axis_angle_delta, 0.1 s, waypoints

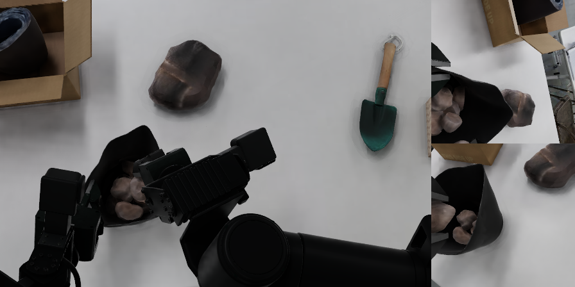R 440 121 180, 25 38 -89, -85 -35 -39, 37. L 444 220 141, 72 -9 -69, -19 -98 -8, 9. Camera 217 37 1031, 31 -1 -95, -4 -100 0

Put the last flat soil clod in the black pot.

right position: 1.8 3.1 -5.2; rotation: -0.40 -0.07 0.91 0.8; gripper: 0.0
left position: 0.0 0.0 0.0; rotation: 0.94 -0.32 -0.13 0.8; gripper: 0.0
